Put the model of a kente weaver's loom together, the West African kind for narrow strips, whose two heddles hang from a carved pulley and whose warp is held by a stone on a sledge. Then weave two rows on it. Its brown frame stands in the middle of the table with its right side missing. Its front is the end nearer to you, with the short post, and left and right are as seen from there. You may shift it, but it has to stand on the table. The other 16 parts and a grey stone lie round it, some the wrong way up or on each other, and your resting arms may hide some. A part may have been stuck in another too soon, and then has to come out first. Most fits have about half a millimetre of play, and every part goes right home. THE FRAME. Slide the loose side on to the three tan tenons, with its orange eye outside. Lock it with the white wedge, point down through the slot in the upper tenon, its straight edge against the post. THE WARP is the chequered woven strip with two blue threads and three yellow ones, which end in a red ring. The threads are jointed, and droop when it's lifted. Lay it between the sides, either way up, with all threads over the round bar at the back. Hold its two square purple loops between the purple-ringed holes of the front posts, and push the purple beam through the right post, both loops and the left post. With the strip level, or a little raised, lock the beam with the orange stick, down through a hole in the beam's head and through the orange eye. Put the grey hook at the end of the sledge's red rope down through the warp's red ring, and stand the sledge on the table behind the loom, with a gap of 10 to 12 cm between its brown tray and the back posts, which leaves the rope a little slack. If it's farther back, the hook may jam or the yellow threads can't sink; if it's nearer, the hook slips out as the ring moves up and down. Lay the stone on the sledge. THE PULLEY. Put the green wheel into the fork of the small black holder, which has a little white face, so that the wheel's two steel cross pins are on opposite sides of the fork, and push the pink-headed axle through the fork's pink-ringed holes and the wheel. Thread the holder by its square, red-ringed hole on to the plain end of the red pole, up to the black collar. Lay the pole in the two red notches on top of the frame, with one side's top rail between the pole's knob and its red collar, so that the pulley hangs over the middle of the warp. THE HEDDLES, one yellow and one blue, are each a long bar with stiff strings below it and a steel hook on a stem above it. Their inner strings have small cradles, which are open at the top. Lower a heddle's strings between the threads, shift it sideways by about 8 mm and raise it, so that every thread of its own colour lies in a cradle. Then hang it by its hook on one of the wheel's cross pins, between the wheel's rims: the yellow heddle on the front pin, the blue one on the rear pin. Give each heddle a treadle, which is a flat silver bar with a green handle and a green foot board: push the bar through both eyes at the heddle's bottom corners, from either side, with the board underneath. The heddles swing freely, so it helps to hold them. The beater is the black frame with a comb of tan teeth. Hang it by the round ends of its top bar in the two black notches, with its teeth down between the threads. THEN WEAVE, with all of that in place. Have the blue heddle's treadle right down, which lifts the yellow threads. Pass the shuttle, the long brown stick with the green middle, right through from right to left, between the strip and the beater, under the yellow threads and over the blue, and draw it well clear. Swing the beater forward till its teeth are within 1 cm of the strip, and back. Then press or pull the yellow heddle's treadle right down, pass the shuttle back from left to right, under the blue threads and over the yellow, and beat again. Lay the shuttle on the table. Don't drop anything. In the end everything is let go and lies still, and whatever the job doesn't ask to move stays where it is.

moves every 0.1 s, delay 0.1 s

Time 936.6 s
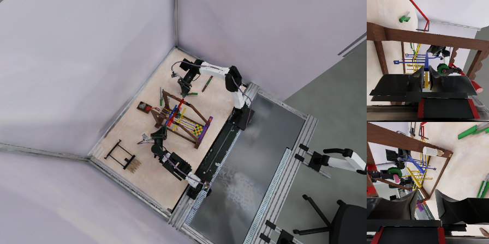C574 R498783380443551435502580560049 L468791328499502600490401502012

L496518501496500496490
L496518501496500496490
L496518501496500496490
L496518502496500496490
L497517501496500497490
L498516501496499498490
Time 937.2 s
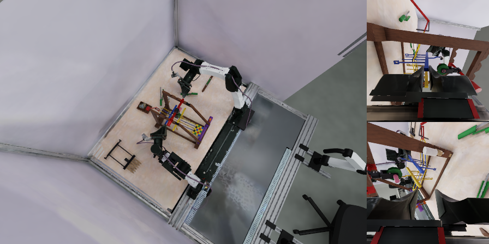C574 R498783380443551435502580560049 L467791329501501600489401501012

L497516500496498498490
L497516500496498498490
L497516500496498498490
L497516500496498498490
L497516500496498498490
L497516500496498498490
L497516500495498498490
L497516500495498498490
L497516500495498498490
L497516500495498498490
L497516500495498498490
L497516500496498498490
L497516500496498498490
L497516500496498498490
L497516500496498498490
L497516500496498498490
L497516500495498498490
L497516500495498498490
L497516500496498498490
L497516500496498498490
